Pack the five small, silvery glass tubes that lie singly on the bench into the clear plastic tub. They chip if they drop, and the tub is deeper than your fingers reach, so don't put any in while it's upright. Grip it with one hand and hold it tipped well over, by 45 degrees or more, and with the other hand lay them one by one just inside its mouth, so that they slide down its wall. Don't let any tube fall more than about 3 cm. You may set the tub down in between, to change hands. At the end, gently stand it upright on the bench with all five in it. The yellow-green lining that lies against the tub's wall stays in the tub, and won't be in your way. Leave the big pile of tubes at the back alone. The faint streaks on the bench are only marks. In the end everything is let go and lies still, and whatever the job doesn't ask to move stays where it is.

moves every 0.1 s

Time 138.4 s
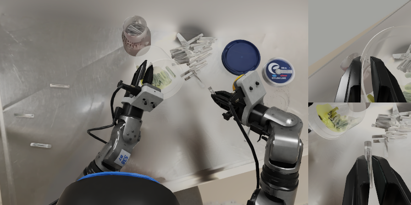C574 R532646299434555552572525565008e557634237 L496640317530496595583551477010e457650238

R447490502489463498493
R451496502490470496493
R454499504492477495493
R459506507496487497493
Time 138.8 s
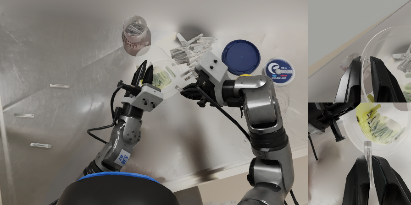C574 R514646300423562518547534582007e556627252 L496640317530496595583551477010e457650238

R465512511500494498493
R475514514503499499493
R480511517505500499493
R485507517506500500493
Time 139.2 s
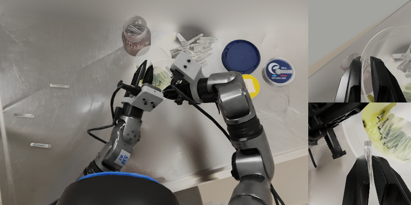C574 R504653302424563513545537582008e549629256 L496640317530496595583551477010e457650238

R487504516506500500493
R492499514506500500493
R494496512506500500493
R498495510505500500493 L501497499
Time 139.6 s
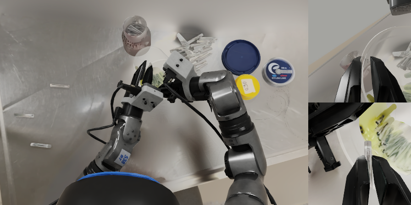C574 R501656304423563514544536582007e546630257 L496641317529497596583551476010e457650238

R499493508505500500493 L501497499
R500493508505500500493 L501496499
R500492507505500500493 L501497499
R500492507505500500493 L501497499
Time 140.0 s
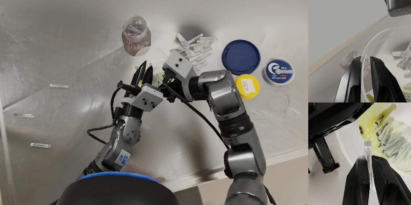C574 R500656304423563514544536582007e546630258 L496641317529497596583551476010e457650238

R500492507505500500493 L501497500
R500493506505500500493
R500495505504500500493
R500496503
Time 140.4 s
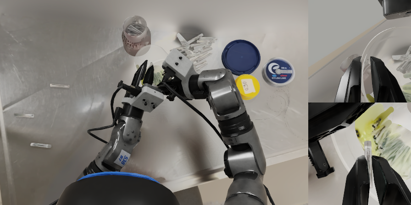C574 R500655306424563516545533583008e546630258 L497639317530495595583550476010e457650238

R500497501 L498503501
R500497501 L498504501
R500498501 L498504500
L498504500
L499503500
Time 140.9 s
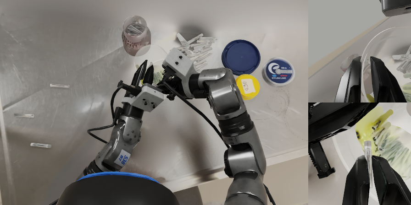C574 R500654306424563517544532584008e546630258 L497639317530495595583550477010e457650238

L499502500
L499502500
hold
hold
R500500500500500500514
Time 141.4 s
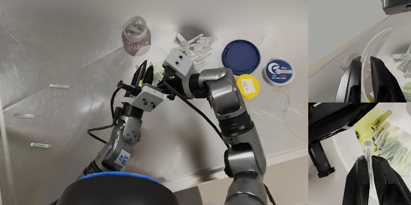C574 R500654306424563517545532584009e546630258 L497639317530495595583550477010e457650238

R500500500500500500510
R500500500500500500506
hold
hold
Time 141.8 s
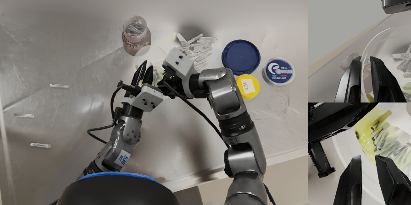C574 R500654306424563517545532584017e546629258 L496640317530496595583550477010e457650238

hold
R503497498
R507493496
R516484491
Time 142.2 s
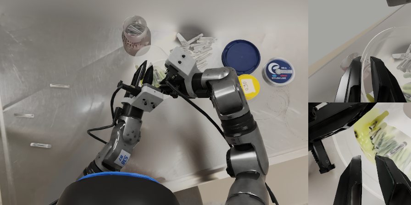C574 R503652306424563518545531584017e548629257 L496640317530496595583550476010e457650238

R523478486
R537482478500505500500
R547488473502510500500
R554498471505520498500
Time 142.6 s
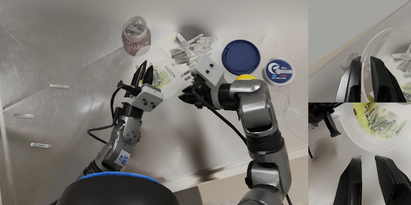C574 R518649298428564525554530579017e557629248 L496640317530496595583550476010e457650238

R555503473508526496500
R557509475509530494508
R559512477510531492508
R561517478509532490510
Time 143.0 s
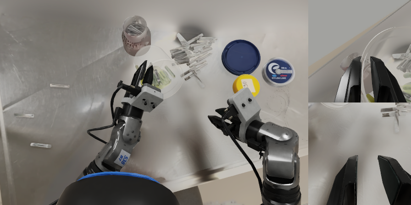C574 R535653288442566549577523560024e559634228 L496640317530496595583550476010e457650238

R561519478508532489506
R556520480507531488509
R550520481505529488506
R540519484503524489507
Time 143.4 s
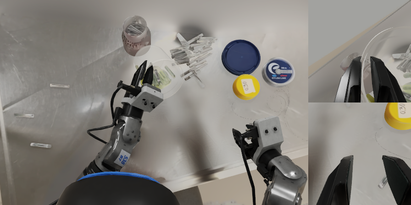C574 R554661281473566570596509528035e551638211 L496640317530496595583550476010e457650238

R532518485501520491500
R522517488499513494500
R514515490498508497500
R507510492498503498500
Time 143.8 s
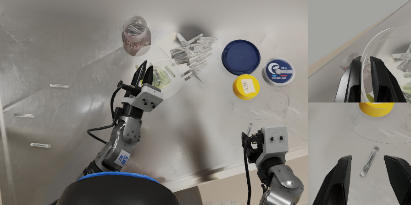C574 R563665278491565576599501510039e545639207 L496640317530496595583550476010e457650238

R503507493498502499500
R501506493
R501506493497501500500
R500506493
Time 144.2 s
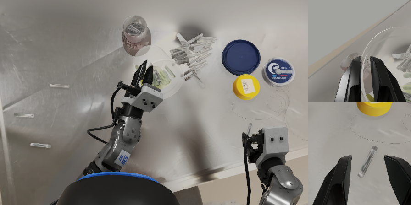C574 R563666278492565576600501509039e545639207 L496640317530496595583550476010e457650238

R500506493497501500500
R500504495
R499502497
R499501498
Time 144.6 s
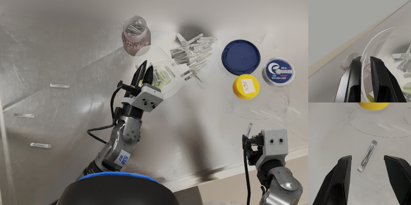C574 R563667277493566574600501509039e545639206 L496640317530496595583550477010e457650238

hold
hold
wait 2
R499505502
R498511503
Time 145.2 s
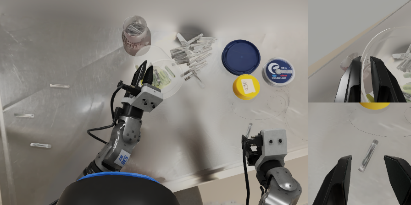C574 R563668277493567574600501509039e544639206 L496640317530496595583551477010e457650238

R498516503
R498517503
R499513502
R499509502
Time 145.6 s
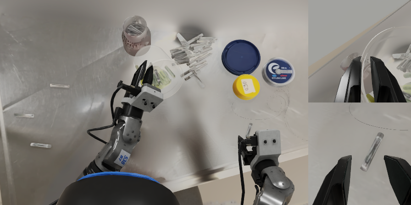C574 R562673277493567574600501508039e542640206 L496640317530496595583551477010e457650238

R500505502500499500460
R500503501500500500460
R499502500500500501476
R499502500499500501493
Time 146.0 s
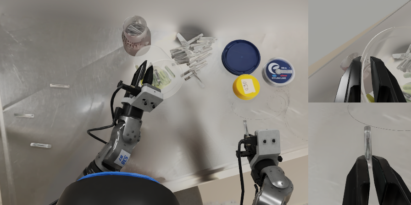C574 R563673278494566575600499508007e542640206 L496640317530496595583551477010e457650238

R499502500499500501493
R499502499499500501493
R498495500
R497489501
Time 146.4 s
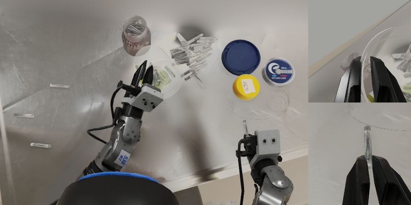C574 R562673277494567574600500508007e543640207 L496640317530496595583551477010e457650238

R486474506500495502493
R477460512501490502493
R464456517500480506493
R455459519497472509493
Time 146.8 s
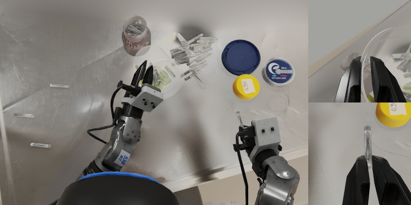C574 R554660283479567571597504525007e549639213 L496640317530496595583551477010e457650238

R448465520495468511493
R444470518493467512493
R443476517491468511493
R445480517489469509493
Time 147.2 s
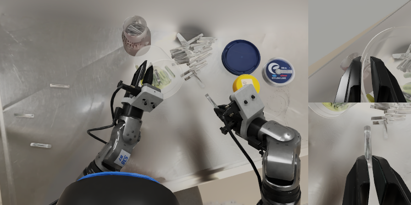C574 R537649291449566555581515557007e559634230 L496640317530496595583551477010e457650238

R448487516489470508493
R452491515489471507493
R455497516491477505493
R458500517493483503493
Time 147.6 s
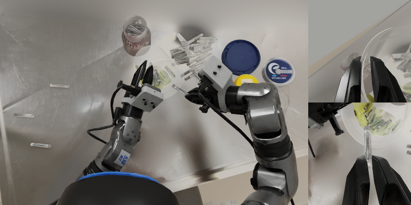C574 R516645298428565523553530580007e557627250 L496640317530496595583551477010e457650238

R463509516496491502493
R469515516499496500493
R477517515
R481514515
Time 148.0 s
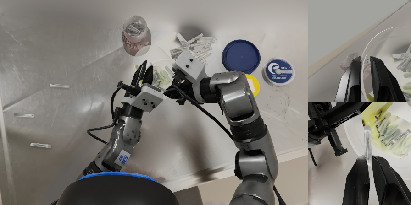C574 R505651302426565515547535581007e550628257 L496640317530496595583551477010e457650238

R485509514503500500493
R487506513503500500493
R491501511503500500493
R493498509503500500493
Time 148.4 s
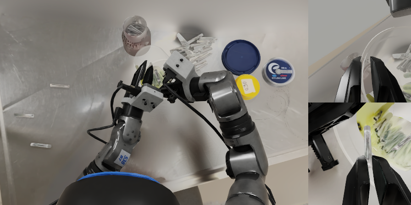C574 R502656304426566515548535581007e546630258 L496640317530496595583551477010e457650238

R496495508504500501493
R496494506504500501493
R497493506503500501493
R498493505
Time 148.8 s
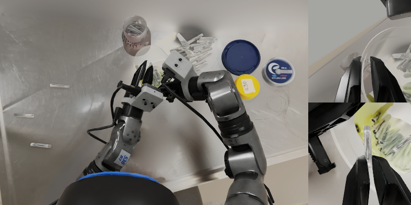C574 R501656305426566516548534581007e546630258 L496640317530496595583551477010e457650238

R498493504
R497492504
R498493504
R498494503
R499497502
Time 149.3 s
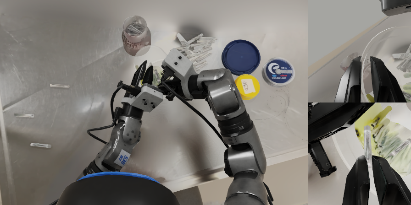C574 R501655305426565517548533581007e546629258 L496640317530496595583551477010e457650238

R499498501
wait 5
R500502500
R500503500
R500503500500500500514
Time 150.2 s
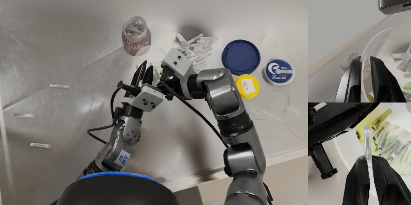C574 R500654306426565517547532582007e545629259 L496640317530496595583551477010e457650238

R501503500500500500510
R502503500500500500506
R502503499
R502504499
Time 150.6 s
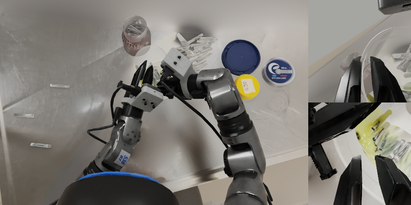C574 R500654306425564518547532582017e545629258 L496640317530496595583551477010e457650238

R502503499
R506497498
R509493495
R520481490
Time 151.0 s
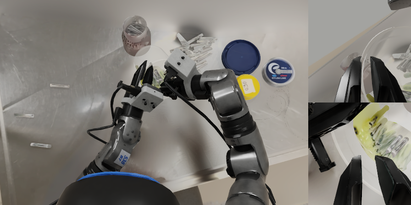C574 R503654305426565518548532582017e548629257 L496640317530496595583551477010e457650238

R528472485
R538468482511501501500
R542468480521501502500
R538471484526500502500 L496499500
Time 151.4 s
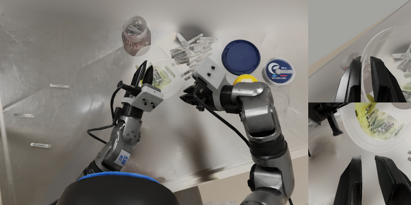C574 R518646298427563527550522584017e558628248 L496640317530496595583551476010e456650237

R530472491528500502500 L492499499
R520479496522500502500 L484497498496502497491
R514484498516500501500 L478496497492503495491
R506490500509500500500 L475495497486505493491
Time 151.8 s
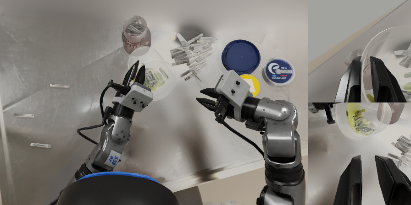C574 R525640296426554541550502586017e562630237 L491639316532500595583547471010e453650237

R503496499504500500500 L476497497482507493491
L479500497479508493491
L482502498478508493491
L484505497477508493491
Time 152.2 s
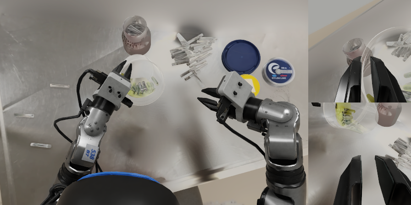C574 R525639296426553543550500586017e562630236 L484638316542519589583532454010e449648240

L484508497476508494491
L485511496476509496491
L486513496477508497491
L488515496478507497491
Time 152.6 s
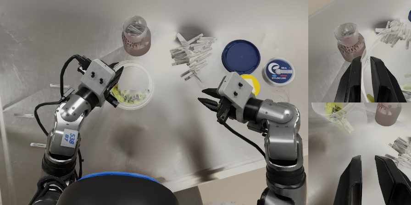C574 R526639296427553543551500586017e562630236 L480640315551537578579517440010e445645247

L490516497478507497491
L491515498480506498491
L492515498482506499491
L493514497484505500491
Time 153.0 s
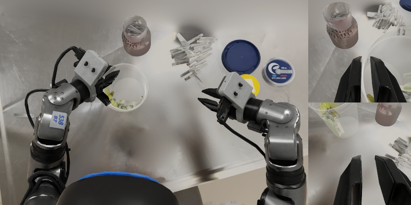C574 R526639296426553543550500586017e562630236 L477645314558554562573500432010e441640253

L494513498486504500491
L495512498488504500491
L494511498490503500491
L495510499494502500491
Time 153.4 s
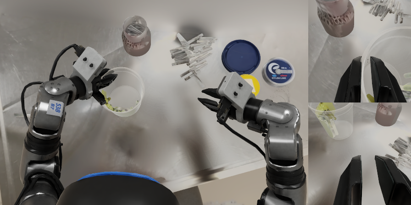C574 R526639296426553543550500586017e562630236 L475650313560562551570492429010e438637255

L496508500497501499491
L497505501
L496505501
L497502501
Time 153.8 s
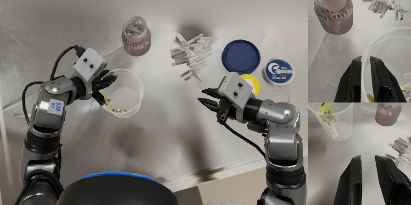C574 R526639296426553543550500586017e562630236 L475652313561562550569491428010e438637254

L497501501
L497501500
L497501500
L497501500
L497501500
L497501500
L497500500
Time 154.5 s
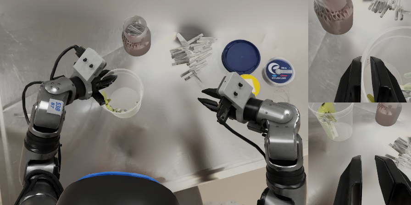C574 R526639296426553543550500586017e562630236 L475652313561562550569490428010e438637254

L498500500
hold
hold
hold
R493500503499500500505 L500500500500500500527
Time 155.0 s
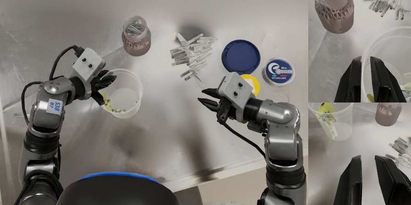C574 R526639296426553543550500586017e562630236 L475652313560562550569490428010e438637254

R486500506499500500505 L500499500500500500527
R466502513496500499508 L500492500500500500520
R452504518495500497506 L500485500
R439506523493501496509 L489471501
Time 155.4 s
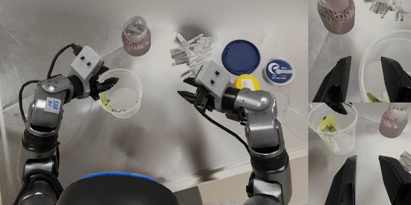C574 R514637301425552541549502587026e557631245 L474650313560563550570490429036e438636255

R435510524491501494506 L478463500502500499500
R438513524491502494508 L461469500507500498500
R444516522491502493506 L453479500510501495500
R456515519493503494507 L455486502512501495500
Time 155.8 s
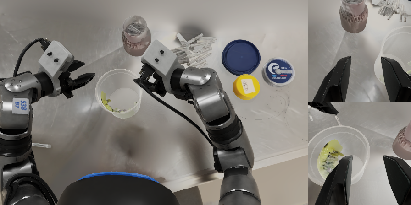C574 R488639310426558536549509587038e539629261 L459641313561558554570493429036e429631252

R465513517495502494505 L462487504513500495500
R478511512497502495500 L474490504510500497500
R485508509499501496500 L481492503508500498500
R493504506 L491494502504501499500
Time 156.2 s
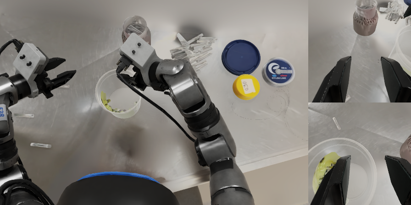C574 R480643313429562534551512585042e531627265 L450639314563550559570497428036e426631247

R496500504 L496497501
R498498502 L498498500
R497497501 L499498500
R497497501 L499498500
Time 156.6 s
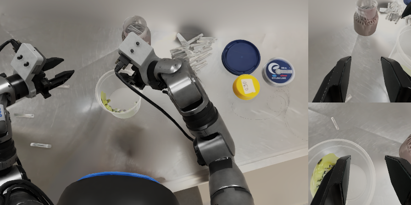C574 R480643314430563535552510585042e530627265 L450638314563550559569497428036e425631247

R498498501 L499498501
hold
hold
hold
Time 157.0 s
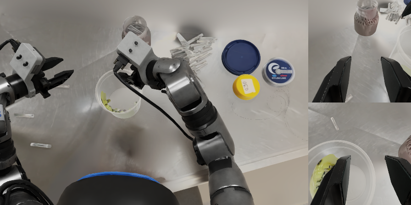C574 R480642314431563535551509585042e530627265 L449638314563549559569498428036e425630247

hold
R500507500
R501515501
R502523501
R502527501
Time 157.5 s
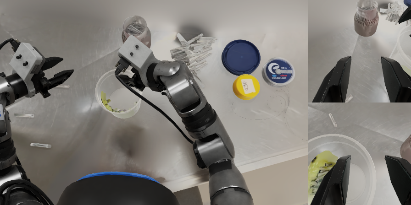C574 R480648314430563535551509585042e530628264 L449638314563549560569498428036e425630247

R500521501
R500515501
R500508500500500500460
R500505499500500500460
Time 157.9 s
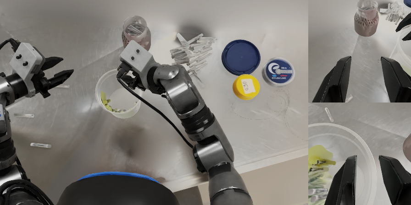C574 R480652315430563535551509585027e530630262 L449638314563549560569498428036e425630247

R500502499500500501473
R501502498499500501490
R501502498499500500490
R501502498499500500490
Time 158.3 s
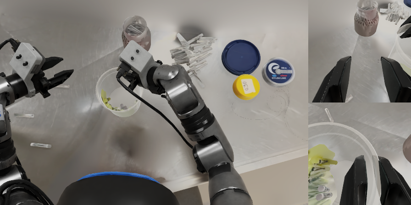C574 R480652315430562535551508586010e530630262 L449638314563549560569498428036e425630247

R501503499
R501502499
R501502499
R501502499
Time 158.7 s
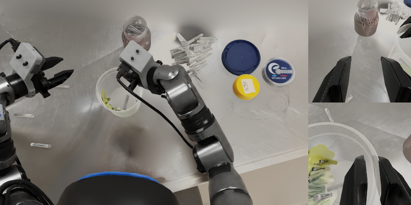C574 R480652315430562535551508586010e530630262 L449638314563549560569498428036e425630247

R501502499
R501502499
R501502500
R501502500
R501502500
R501502500
R501502500
R501502500
R501502500
R501497500 L496502497500500501500
R501492500 L492505495499500502500
R501478499 L481511489496500505500
R500463500 L472516485493500507500
